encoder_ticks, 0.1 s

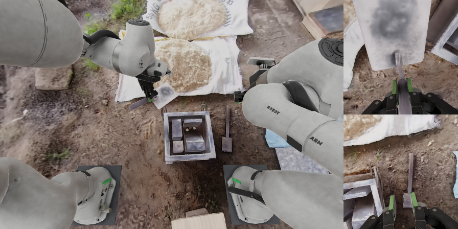R joints -6 -41 21 -173 19 143 -2, 331 -301 283, 20 0 -98, 0 -100 0, 31. L joints -30 12 1 -132 -6 130 29, 398 114 186, -24 4 -97, -77 -62 17, 20. Camera 70 3 806, 36 -1 -93, -1 -100 0
1978,1576,2282,84,2268,3678,2022,31,1705,2188,2062,549,1977,3531,2380,20

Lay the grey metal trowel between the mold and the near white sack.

1978,1576,2282,84,2268,3678,2022,32,1675,2247,2039,642,2062,3489,2444,0
